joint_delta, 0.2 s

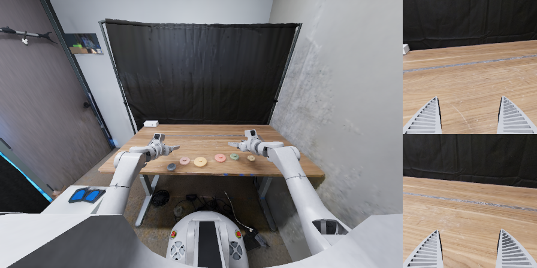R joints -76 -13 2 -107 6 -50 19, 469 -219 116, 87 24 -44, 27 -96 0, 99. L joints 81 12 -4 -115 -5 55 -15, 438 243 111, 87 -16 -46, -19 -98 -2, 101. Base. Camera -235 26 588, 87 1 -49, 0 -100 -1

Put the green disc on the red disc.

R460436515517521550588491 L576555462467473460421490 B500500500
